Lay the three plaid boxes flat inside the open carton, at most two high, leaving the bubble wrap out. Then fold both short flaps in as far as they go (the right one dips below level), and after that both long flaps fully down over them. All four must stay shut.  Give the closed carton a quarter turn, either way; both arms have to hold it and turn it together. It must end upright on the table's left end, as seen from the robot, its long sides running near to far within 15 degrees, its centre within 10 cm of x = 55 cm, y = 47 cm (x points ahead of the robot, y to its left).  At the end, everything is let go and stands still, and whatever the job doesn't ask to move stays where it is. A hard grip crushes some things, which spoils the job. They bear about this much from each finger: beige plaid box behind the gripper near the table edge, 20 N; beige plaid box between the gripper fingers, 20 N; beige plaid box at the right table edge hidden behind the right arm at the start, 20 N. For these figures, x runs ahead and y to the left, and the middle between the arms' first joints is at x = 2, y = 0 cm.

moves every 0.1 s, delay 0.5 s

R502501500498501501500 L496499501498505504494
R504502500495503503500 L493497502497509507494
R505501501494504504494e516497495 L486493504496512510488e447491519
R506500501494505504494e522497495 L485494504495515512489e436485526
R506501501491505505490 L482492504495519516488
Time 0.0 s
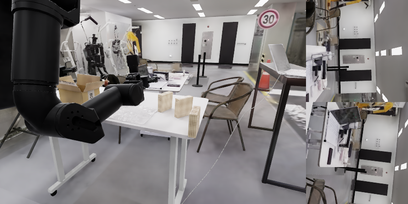C518 R490543475520502598597488481107e442543343 L374534521529489595596502471107e327545390

R506502502489506507493 L480492505493521517488
R509500503488508507490e517501515 L477489506493521517488
R511499503488509508492e520501521 L477489507494521517488
R510499503487508507489 L476491508494521518488
R511499503488508508492 L476492508493520518488
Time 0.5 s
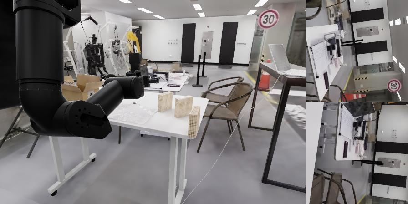C518 R492546474526515595596492475101e447543342 L369533523550503586585514450093e307540399

R512498504488509508489 L476491508493520517488
R513498504488509508492e510498545 L476491508493521517488
R512498505489509509489e511495547 L476491509493521517488
R515501502487509508492 L477491509493521517488
R512501504488508508490 L477493508493520517488
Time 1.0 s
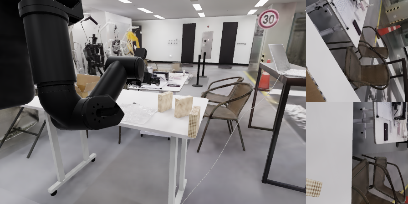C518 R497551474535543583592498462087e452544353 L359529524575534557550526418073e284524418

R511500505489508508493 L476494508493520517488
R511501503491507507492 L479494507493518516488
R513503498490507506495e527486516 L479495507494515515488
R511502499492506505495 L484494506495514511488
R509503501494504504500 L492491508497511507488
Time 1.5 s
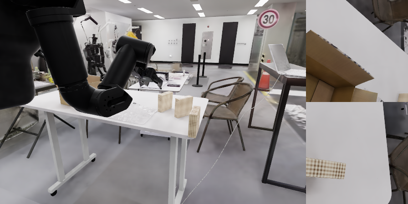C518 R502553474539565565586500448073e454543374 L349526526576561522509524403055e274502437

R503501502497502502500 L496494505499505504488
R502500501 L500497503500501500488
L500500501500500500488
L500500500500500500488
L500500500500500500490
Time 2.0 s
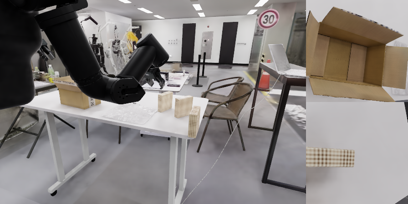C518 R506554475537580547579500438062e464536387 L338523529558581489470508405033e279490454

L500500500500500500492
L500500500500500500494
L500500500500500500495
hold
hold
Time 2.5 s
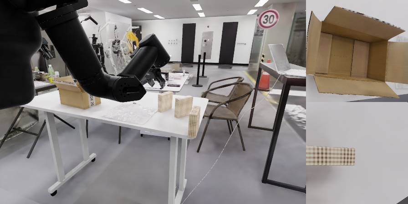C518 R507554475537581546578500437061e464535388 L338522530556582487468507406015e282491457

hold
R504505504 L501503500498496501506
R508510509500501500500 L502506500496491501506
R514519515500502500494 L505511499492485502509
R518526521500502500494e529488492 L506515499489480503508
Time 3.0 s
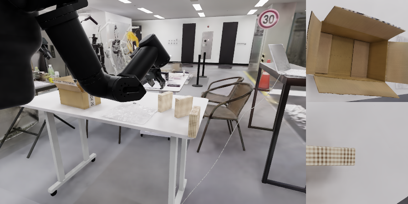C518 R507555475537581546578500437061e465535388 L338522530556582487468507406000e282491457

R518530519499501499488e529486494 L507517499487477503510
R516532516498500499489 L508519499487475503507e501499502
R510526512498500500489 L509519499487475503511e505503504
R508518509499500500493 L508518498486475504508
R504509505500500499488 L510517499486475503511
R501504501500500499488 L510517499487475503507
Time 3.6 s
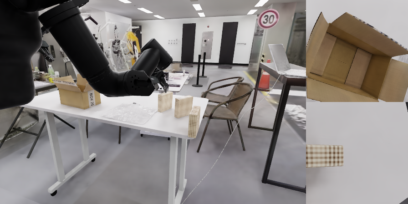C518 R513563483538580546576502435055e473532386 L339527530556582491494493400008e281491456

R499502501500499500488 L510516500487475503511
R499502500499499500488 L510515500487475502508
R500501499499500500492 L510517502488474502510
R500501499500500500495e505498497 L510518502487474502506
Re506498497 L512526502488476503500e507487511
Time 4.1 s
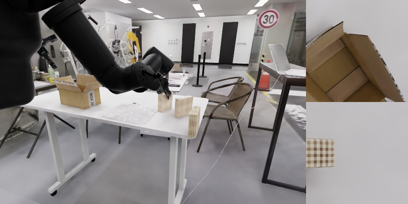C518 R518572488538581545576500434040e477529387 L342536530554584496537472412021e285494459

L517533501488477502500e513501509
L518533501492484501494e512506507
L517531500495490501494e510507504
L508518499497497501488
L502505500499500500488
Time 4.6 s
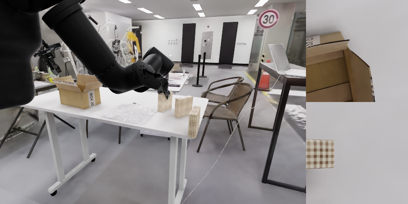C518 R518572488538581545576501435026e478528387 L347546530551586500568460439036e292497464

L501500501500500500488
L500501500500500500488e497495500
L500500500500500500489e497495500
L498500500500500500491
L501499500500500500493
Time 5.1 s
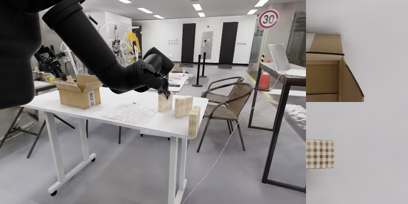C518 R518573488538581545576500435026e479528387 L354559530549587501580456458026e296498467

L500501500500500500495
hold
hold
hold
L499501500500500501504
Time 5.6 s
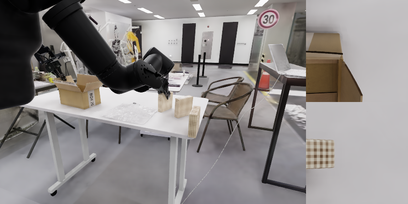C518 R518573488538581545576500435026e479528387 L354558530549587501579456458006e296497467

R500490500 L508501495
R500481500 L516501489
R496467502501498499500 L524501483
R491458504502496498500 L527501481e495501496
R477462503503489497500 L526501482e495498497
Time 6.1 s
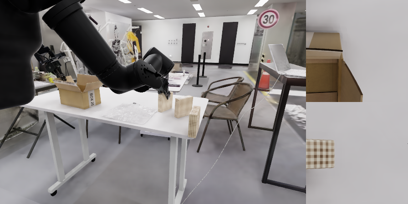C518 R518573488538581545576500435026e479528387 L354558530549587501579456458004e296497467

R465468501503483495500 L520501484
R453473498503478493500e514497482 L512501490
R445473497503474492500e520493481 L505501495
R444474495502473490500 L501500499500500499527
R441473496502472491500 L500499499500500499527
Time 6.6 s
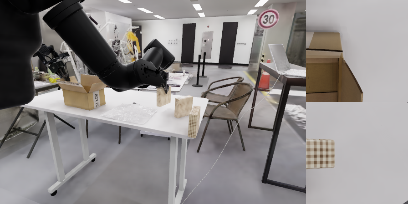C518 R514562487536581546580498440026e480527387 L363558524549587501580456459004e295498466

R441472497503472491500e520482498 L500499499500500500519
R442470498504473491500e523477502 L501498500500500500505e497493501
R442471497503472491500 L497489500e494488501
R440471497503472491500 L491480500
R442471500504473491500 L485470500504506499500
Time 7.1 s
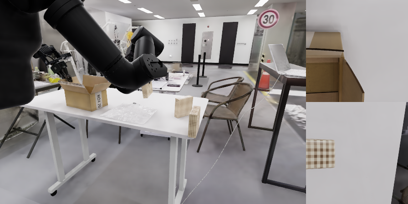C518 R488549485522576561597489479026e485524382 L367559521548588501580456458018e294498465

R441473502503472491500e513466525 L481463499507513498500
R440477508503472491500e512459530 L485465501511519497500
R443481514504472491500 L490472500513524496500
R444486519504473492500 L493477497513526497500e483478491
R447489521503475492500 L492478497514527497500e481476488
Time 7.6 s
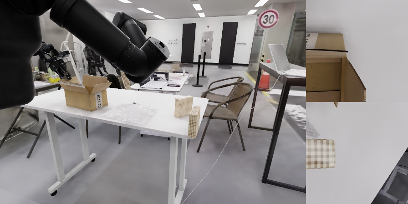C518 R457537483499573569593475527026e492515386 L364554521548588500579457456030e292494465

R450495524502479493500 L491480495514528497500
R451497526503481493500 L491482494513527497500
R449505528502486495500 L491483495513526498500
R447511530501490497500 L491483496513525498500
R448516528501495499500 L491483495512525497500
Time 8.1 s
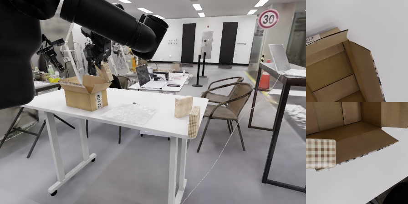C518 R427530489475572565565463566026e494498401 L357540521553585499553465423030e285486462

R453516526 L490483496512525497500
R463513518 L489486497511523497500
R474509513 L490487497510521498500
R487503507 L492490498508516499500
R494499502 L494492498505512498500
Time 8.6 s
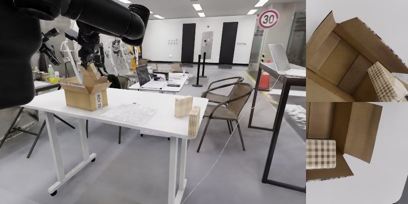C518 R402533503465573559543457579026e481489418 L353529520556583493507487401030e278479455

R498497501 L496496499502506499500
R498497500 L497500500
R497497500
R497497500
R498497500
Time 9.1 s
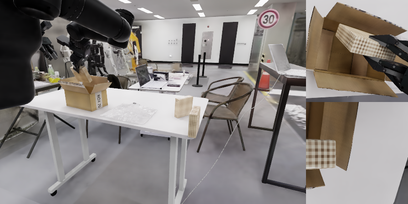C518 R389539511465573559543456579026e468491426 L349522518556582488470506405030e275476452

R498498500
hold
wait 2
R497508501
R496518502501500499500
R495538503502500498500
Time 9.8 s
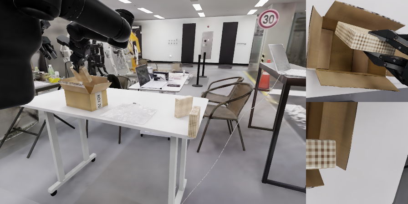C518 R389539511465573559542456579026e468492426 L349521518556582487467507406030e275476452

R493550505503500497500
R495555502501500497500
R497551502501500498500
R500542504
R500536503
R501528504
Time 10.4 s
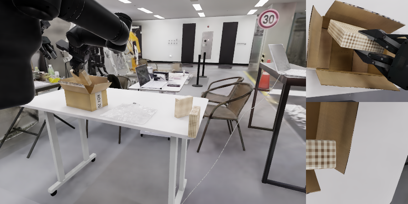C518 R386547513465570562541452577026e466496425 L348521518556582487467507406030e275476452

R501525503
R501516501499500500536
R501509499499500500536e497508496
R501504499500500500526e499506497
R501503499499501500508
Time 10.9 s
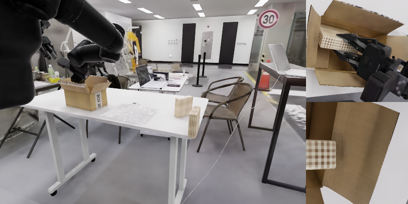C518 R385567515467570564540449576026e460504424 L348521518556582487467507406030e275476452

R502502500
R502501500
R502501500
hold
R499492497
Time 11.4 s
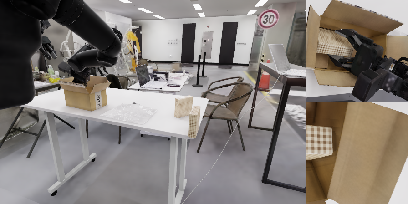C518 R384572516466570563540450577060e458507423 L348521518556582487467507406030e275476452

R497483493
R496470489
R499465486500501501500
R511463483500504502500
R523465480500506502500
R536465476499509503500
R541464472498511504500
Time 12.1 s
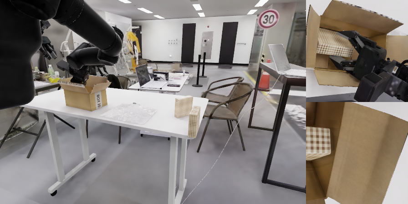C518 R384568513467571563540451577061e459506423 L348521518556582487467507406030e275476452

R547472470497514505500
R550480468497517506500
R553491467495519507500
R554495468495521508500
R557499471495522508500
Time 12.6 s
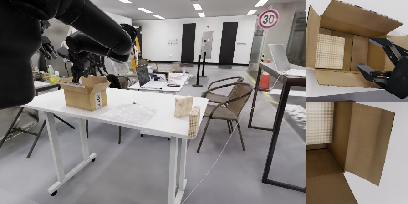C518 R396551503473571565550453573061e471505418 L348521518556582487467507406030e275476452

R560500474495523508500
R564501478495524507500
R565504480494524507500e526496467
R565505482493525507500e534484466
R568504483494525506500
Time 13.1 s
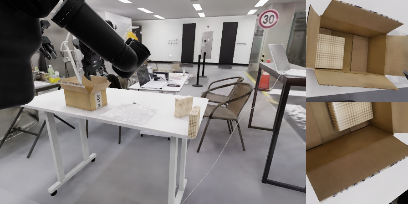C518 R422544486487574566576465555061e480516402 L348521518556582487467507406030e275476452

R566503484494524506500
R566504482494524506500e526477468
R566504482494525506500e525475469
R566503482494524505500
R564503483494524506500
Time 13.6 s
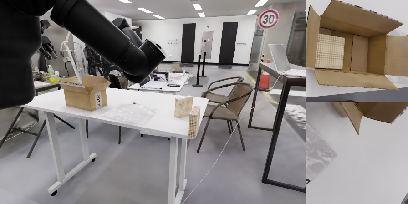C518 R454544475504580560596481520061e492516385 L348521518556582487467507406030e275476452

R565504482494525507500
R565504481494525507500
R565503481494524506500e511478488
R560502483494522506500e510478493
R555501485495520505500
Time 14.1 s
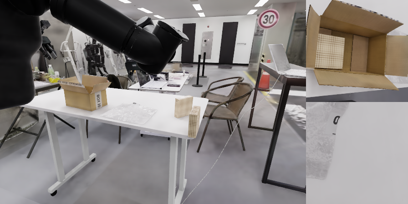C518 R487545467517587546597493478061e503506371 L348521518556582487467507406030e275476452

R541502489496516503500
R532501491497512503500
R516500496499506502500
R505500499e502494500
Re502495499
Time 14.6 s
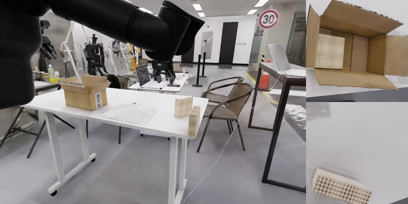C518 R518547458521594528580500440061e507498365 L348521518556582487467507406030e275476452

hold
hold
hold
R504507504500503500500
R509515509500505500500
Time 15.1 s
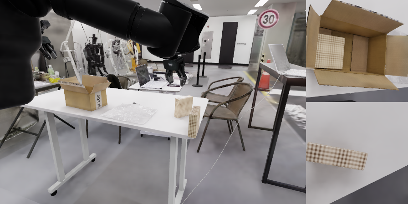C518 R528547455521595522571501429061e508495366 L348521518556582487467507406030e275476452

R516529517499510500494
R522538522499514500494
R518543519500510501488
R515543514500505501490
R511535508499502501489
R506527505499501500493
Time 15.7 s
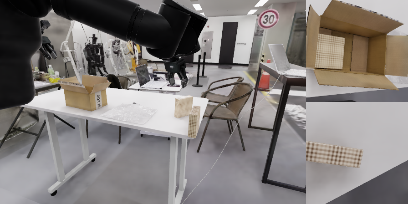C518 R530550456523595522568500427061e508496367 L348521518556582487467507406030e275476452

R504514502500501500488
R501506500500500500488
R501501500500500500488
R501500500500500500488
R501500500500500500491
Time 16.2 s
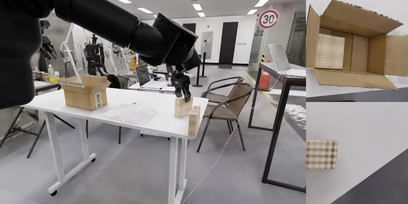C518 R540571465525595518557500418045e503502381 L348521518556582487467507406030e275476452

R500501500500500500494
hold
hold
hold
R500491499
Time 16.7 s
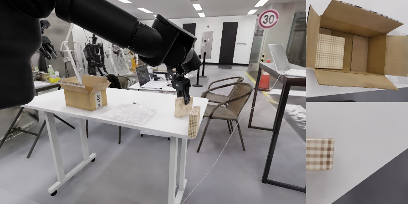C518 R541573466525595518557500418029e502502382 L348521518556582487467507406030e275476452

R500480499
R496469502500498499500
R491463505501495498500
R474468508502489497500
R462475509501484496500
R448481510500478495500
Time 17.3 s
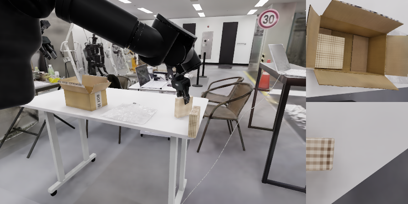C518 R540572465525595517557500418026e502502382 L348521518556582487467507406030e275476452

R442480511501475493500
R438480511501474493500
R438481510501474493500
R437480512501474493500
R436478513501474493500
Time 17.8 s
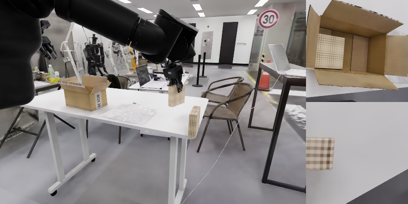C518 R528557468526594522571497430026e504500379 L348521518556582487467507406030e275476452

R436478514501474494500
R436478514502474494500e496485526
R437478513502474493500e496480529
R438477512501474492500
R437478513501474493500
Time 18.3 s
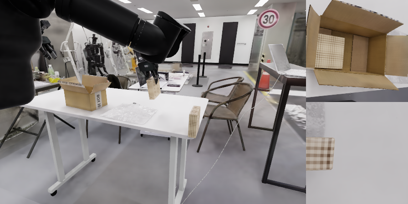C518 R497548473525591535594486468026e503500382 L348521518556582487467507406030e275476452

R437478513502474493500
R438480515502473493500e481471539
R438482517501472492500e476468541
R446484519502472491500
R448489521501473492500
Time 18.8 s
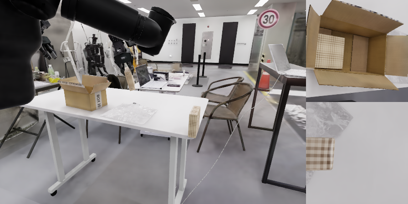C518 R468539479517588544597477509026e500495394 L348521518556582487467507406030e275476452

R459493517501479495500e477483523
R469492514501484496500
R473496513501485495500
R468500514501484496500
R462509518501484496500e482468514
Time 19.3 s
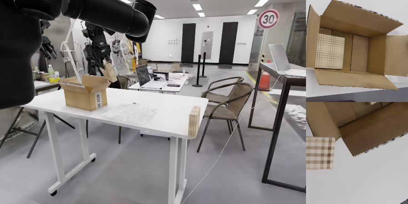C518 R434531488503586551574463557026e486485415 L348521518556582487467507406030e275476452

R459517523501485495500e473470517
R472518519501492495500
R483517512500498498500
R492509507
R497504501
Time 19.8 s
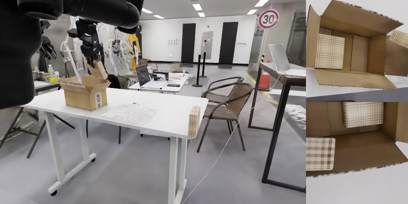C518 R419530495494586551553459574026e478478423 L348521518556582487467507406030e275476452

hold
hold
hold
R501509500501500499500
R502519499502499499500
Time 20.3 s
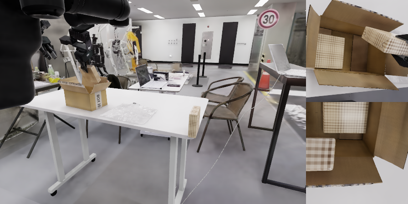C518 R405537503491586551541457580026e468473429 L348521518556582487467507406030e275476452

R504538496503499499500
R508549495503500498500
R509554492501500498500
R508550494
R508542498
R507535501500501499500
R504527502
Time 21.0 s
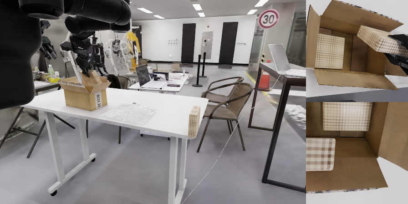C518 R406544504492583555540452578026e468477429 L348521518556582487467507406030e275476452

R502524501e497518496
R501513501500500500537e499514496
R499507498499500501537
R499501500500500501526
R501500500500500500508
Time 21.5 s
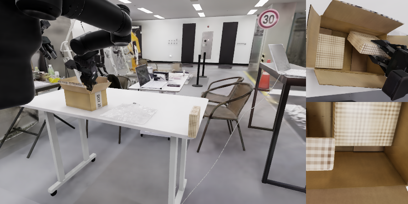C518 R410568503494582557539450577026e469489426 L348521518556582487467507406030e275476452

hold
hold
hold
R499490497
R497481493
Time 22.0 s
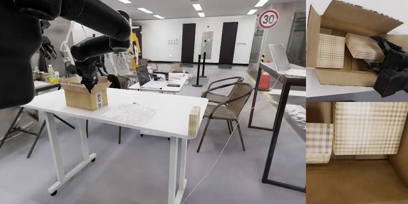C518 R410573503494582556539450578061e468493425 L348521518556582487467507406030e275476452

R493468491501501501500
R493461488
R495464491500502502500
R498471495500504502500
R504472493499507503500
R506469490499508504500
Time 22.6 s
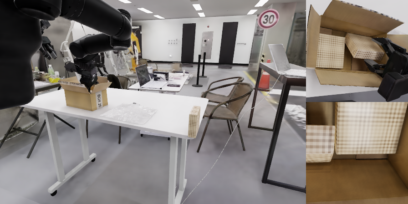C518 R410568501495583556539450577061e469492425 L348521518556582487467507406030e275476452

R517472486499512506500
R525476481498515507500e514512488
R530488479497516507500e520508485
R534494484498515505500
R543500476497517506500
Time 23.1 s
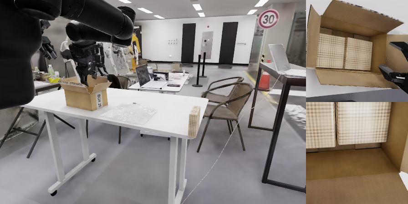C518 R410554497497583555545452575061e471490425 L348521518556582487467507406030e275476452

R550500469497519507500
R554501464497518507500e548488457
R553501462497516506500e546483452
R555500461497515504500
R554501461498515504500
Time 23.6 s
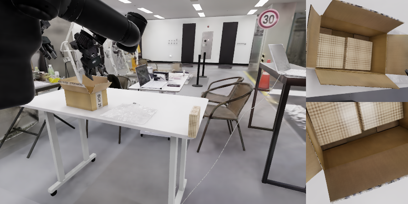C518 R425544486503585552569460560061e481494416 L348521518556582487467507406030e275476452

R553502460498515505500
R552502459497515506500
R552502460497515505500
R552502460498515505500
R552502460498515505500
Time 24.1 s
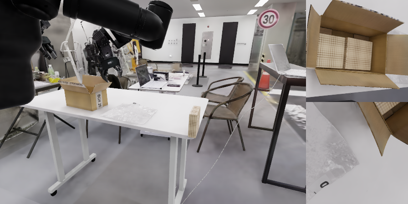C518 R452544467509588546588472537061e501491393 L348521518556582487467507406030e275476452

R554501459497516504500
R554501460497516504500
R553501460498515505500
R554501459497515505500
R555501459497516504500
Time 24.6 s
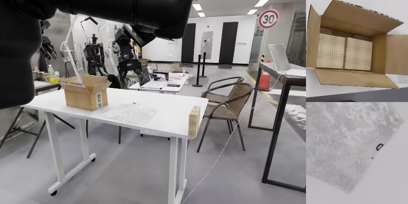C518 R479545447511591539598483513061e511484362 L348521518556582487467507406030e275476452

R555502460497516504500
R554503459497516505500
R548502463497514504500
R542502467497513503500
R533502474498510503500e496488495
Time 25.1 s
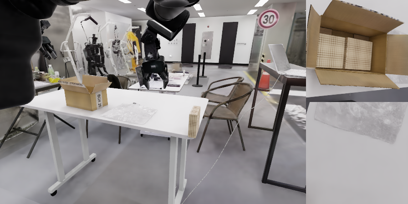C518 R506545427512594532599492487061e509470337 L348521518556582487467507406030e275476452

R529502477498508503500e497489497
R517501487499505501500
R506501495
hold
R498501499
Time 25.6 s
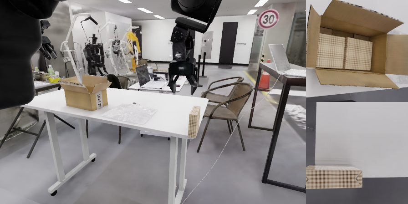C518 R530546409511596525593499463061e504462327 L348521518556582487467507406030e275476452

R498501500
hold
hold
hold
R503508506500499501500
